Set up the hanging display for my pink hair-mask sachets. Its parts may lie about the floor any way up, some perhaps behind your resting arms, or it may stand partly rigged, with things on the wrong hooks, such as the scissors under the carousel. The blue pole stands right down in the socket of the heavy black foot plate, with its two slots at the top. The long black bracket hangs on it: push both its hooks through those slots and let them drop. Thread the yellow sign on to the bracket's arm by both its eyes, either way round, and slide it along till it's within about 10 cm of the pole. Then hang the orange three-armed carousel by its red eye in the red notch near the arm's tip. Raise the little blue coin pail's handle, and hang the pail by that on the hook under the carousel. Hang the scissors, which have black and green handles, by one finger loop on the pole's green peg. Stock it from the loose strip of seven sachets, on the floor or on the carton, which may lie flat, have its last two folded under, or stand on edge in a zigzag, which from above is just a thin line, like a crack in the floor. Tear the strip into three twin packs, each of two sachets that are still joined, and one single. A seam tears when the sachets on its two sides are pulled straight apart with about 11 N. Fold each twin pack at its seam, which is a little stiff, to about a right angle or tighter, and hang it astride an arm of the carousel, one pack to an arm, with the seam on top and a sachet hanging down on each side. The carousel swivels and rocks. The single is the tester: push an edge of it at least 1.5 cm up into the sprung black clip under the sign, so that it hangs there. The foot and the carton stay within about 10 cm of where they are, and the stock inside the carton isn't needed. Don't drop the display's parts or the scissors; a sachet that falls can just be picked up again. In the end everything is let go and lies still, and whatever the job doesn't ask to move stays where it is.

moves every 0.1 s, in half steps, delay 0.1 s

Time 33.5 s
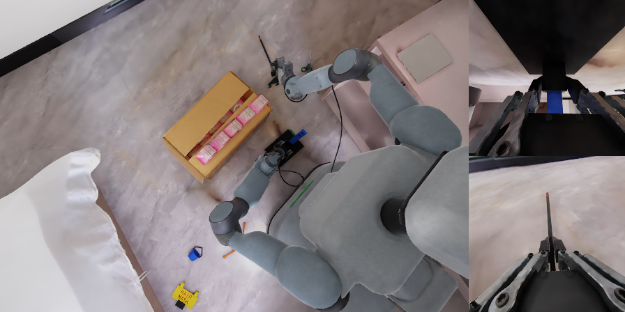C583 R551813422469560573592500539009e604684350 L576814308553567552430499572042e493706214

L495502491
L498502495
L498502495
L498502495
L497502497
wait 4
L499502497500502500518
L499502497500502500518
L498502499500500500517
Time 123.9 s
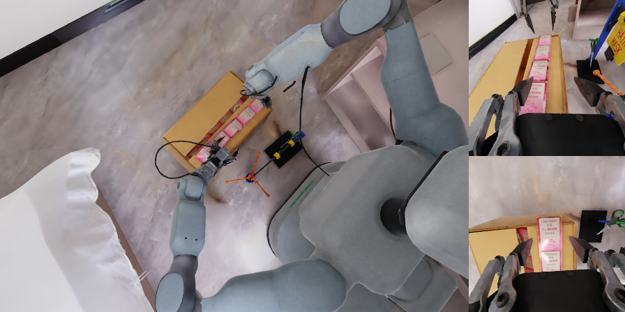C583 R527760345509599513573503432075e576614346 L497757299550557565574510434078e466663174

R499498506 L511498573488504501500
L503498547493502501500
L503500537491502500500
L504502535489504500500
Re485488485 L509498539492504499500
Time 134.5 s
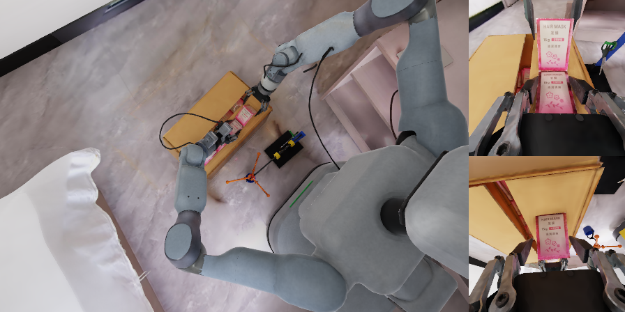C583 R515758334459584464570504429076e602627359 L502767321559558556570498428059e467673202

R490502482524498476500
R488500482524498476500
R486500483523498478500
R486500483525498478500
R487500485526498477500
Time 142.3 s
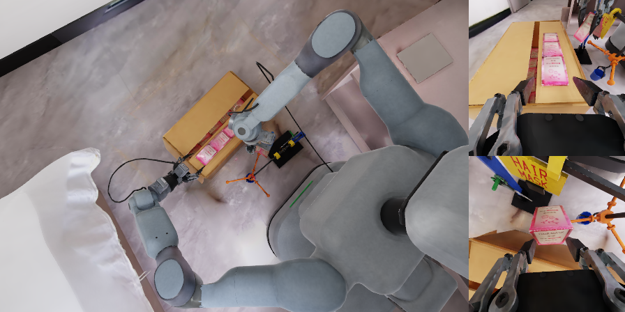C583 R522764295520598497465504406059e562631341 L461761279562553558569498428075e466667181

R499530478495496491490e489554495
R500524485497496492490e497558501
R501520483496498494490
R498516486498498495490
R499514487498496495490
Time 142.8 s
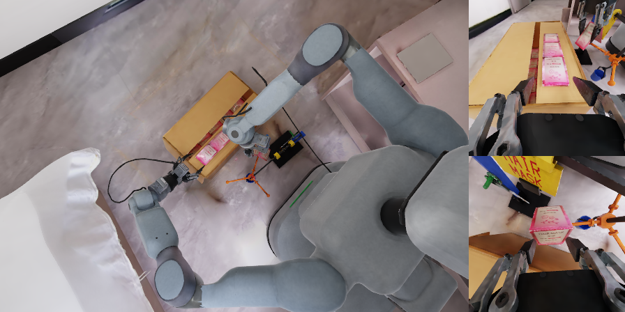C583 R522770292527596495468504405059e560641340 L461761279562553558569498428075e466667181

R501514487498496495490e504546502
R502516490498498495490e509552504
R500514485
R499508493 Le504510495
R499502497 Le504510495
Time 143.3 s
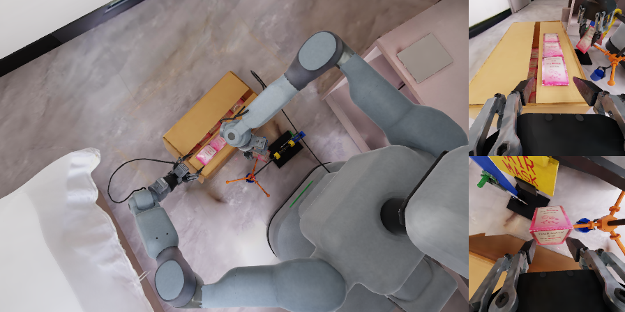C583 R522773290530595494470504405059e560648340 L461761279562553558569498428075e467668181

R500502496
R500502496
R500500496
hold
hold
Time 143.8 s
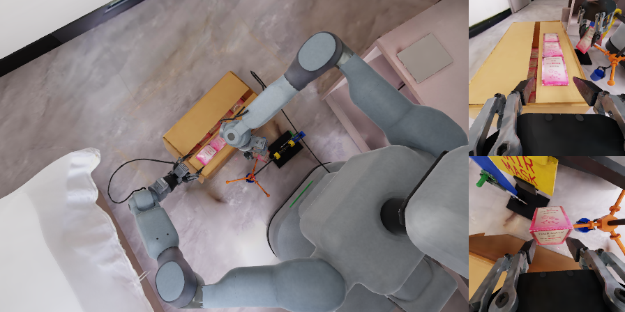C583 R522773290530595494470504405059e560649339 L461761279562553558569498428075e467669180

hold
hold
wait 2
R496512485499500493490 L506510501
R493522471498500490490 L512520503500498500500
R495518478498500495490e493542486 L511516505
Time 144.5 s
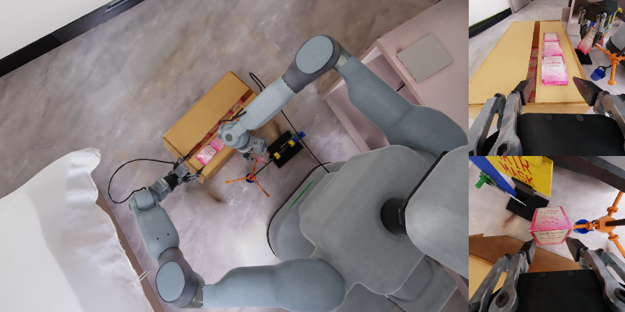C583 R521774287533594493471504404059e558650338 L461762279561553558570498428075e467669180

R498516486e506544496 L514514504
R493516481499502497490 L513514506503498499500
R494514480 L512514503
R494510484e502530495 L508510501
R496510489e509532500 L503504503
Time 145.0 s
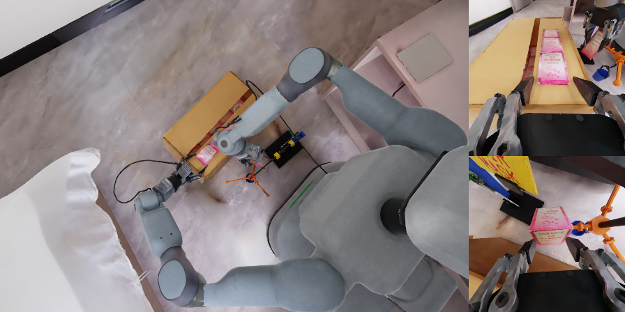C583 R520778282536593493471504404059e556658334 L463766279561553559571498430075e468671180

R497512488 L503504503
R497510497
R497510497 L501502503
R496512494 L501502503e505514498
R498512495e505520498 L503504503e506516496
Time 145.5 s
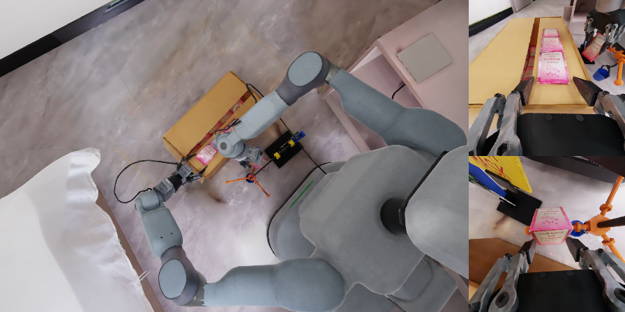C583 R519780280536593493471504404059e557663333 L463766279561553559571498429075e468672180

R499506497e508516501 L502502501
R500502500 L501504498
R498500504 L501504498
R499502506
R500502504
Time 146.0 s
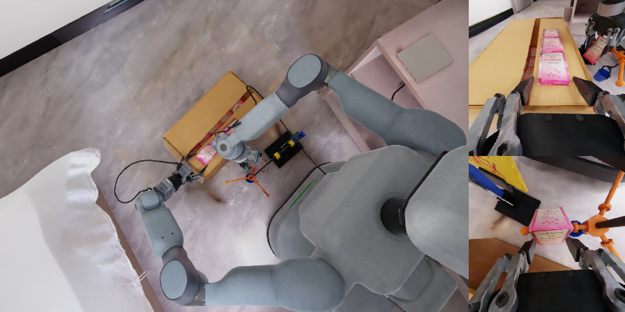C583 R519781279536593493471504404059e557665332 L463766280561552560571498430075e469673180

hold
hold
hold
R500500500500500500514
R500500500500500500514
R500500500500500500512
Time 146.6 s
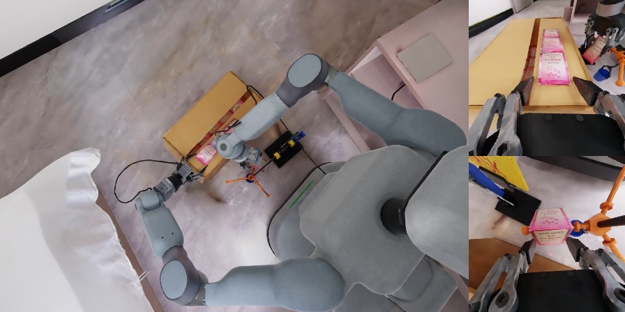C583 R519781279535593493471504405063e557665333 L463766280561552560571498430075e469673180

hold
hold
hold
hold
R488476512500498515500
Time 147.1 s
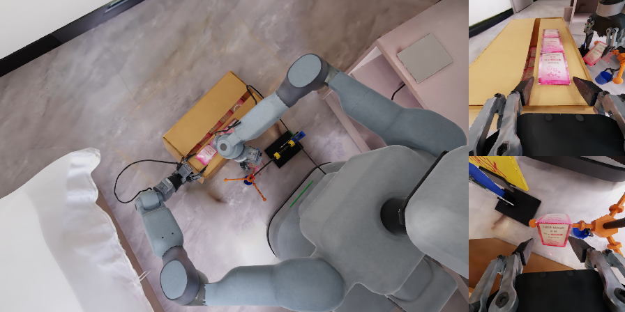C583 R519781279535593493471504405071e558664334 L463766280561552560571498430075e469673180

R475454522499494530500
R477444527500484533500
R485450519500476529500
R488456521499474526500
R489456526501472527500
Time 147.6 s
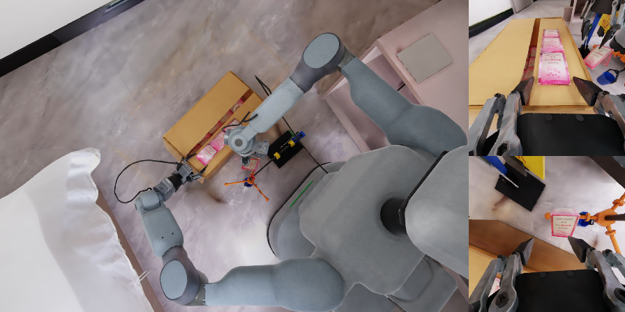C583 R514772286513599497481499402071e567657343 L463766280561552560571498430075e469673180

R487456529502470525500
R488456527501468522500e530442527
R483462532503468519500e518430519
R484468541506466516500
R483478543506466511500
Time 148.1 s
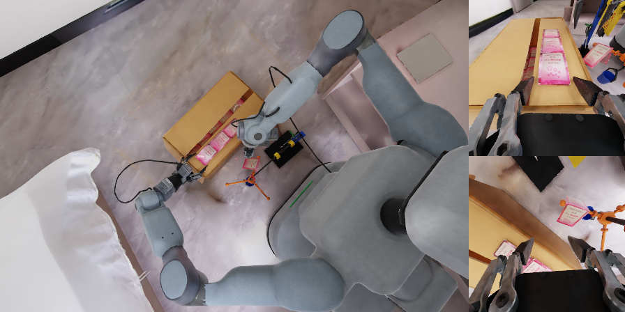C583 R510762293492600499509500400071e575646350 L463766280561552560571498430075e469673180

R482484540505466509500e505444502
R478490540504464506500e486434492
R474494552507462503500
R476502553508464497500
R474504548507466494500e456442467
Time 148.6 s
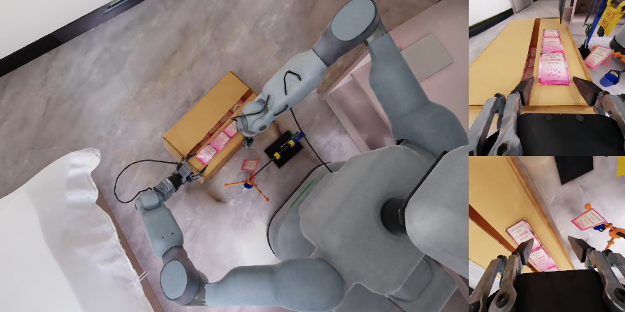C583 R505760302487599498542504409071e576635351 L463766280561552560571498430075e469673180

R480500535505480498500e461446469
R483498538505484498500
R485502533504478495500
R479500532506478496500e459460460
R487498520505488498500e464462464
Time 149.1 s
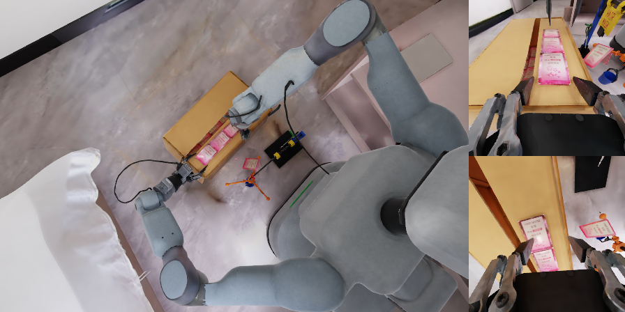C583 R501761309491600498561504421071e568626345 L463766280561552560571498430075e469673180

R489498524505490498500
R491500520502490496500
R487500518503490497500
R486498518503490499500
R489498515503488499500
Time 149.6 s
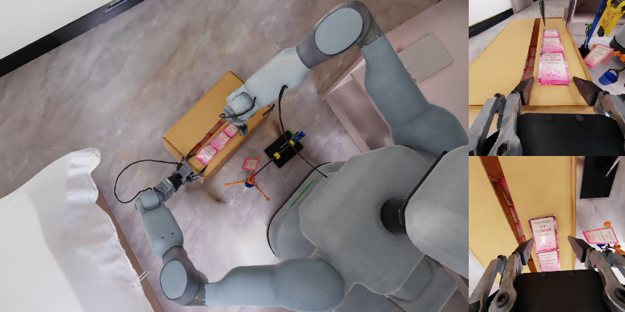C583 R499761313493600499569504427071e562621339 L463766280561552560571498430075e469673180

R488498517503488499500e485492485
R491498511501492498500
R493498510
R495498506
R497498501
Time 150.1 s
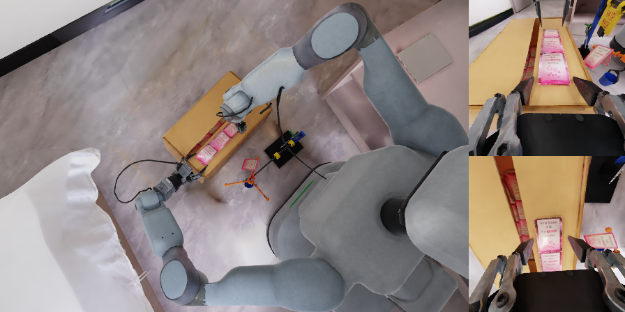C583 R498761315495600499573504432071e560620337 L463766280561552560571498430075e469673180

hold
hold
hold
hold
hold
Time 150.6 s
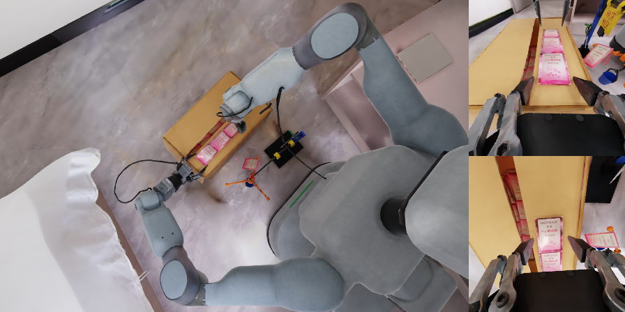C583 R497761316495600500573504432071e560620337 L463766280561552560571498430075e469673180

hold
hold
hold
hold
hold
